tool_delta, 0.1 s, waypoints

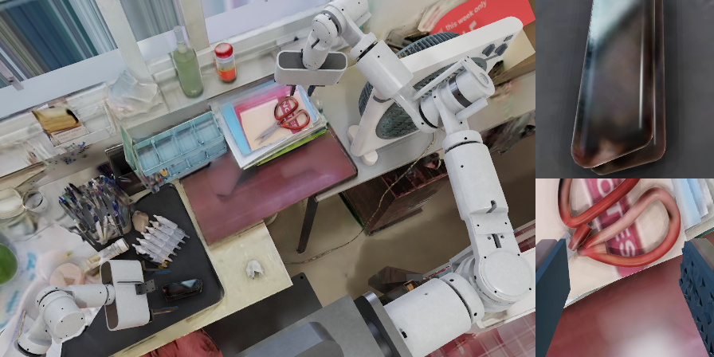R 90 947 667, -7 97 22, 100 7 3, 40. L -266 1147 170, 59 79 17, 28 0 -96, 93. Camera 1217, 0 92 40, 100 0 0

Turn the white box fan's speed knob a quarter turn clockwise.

R502506489500500492499 L500500500500499500501
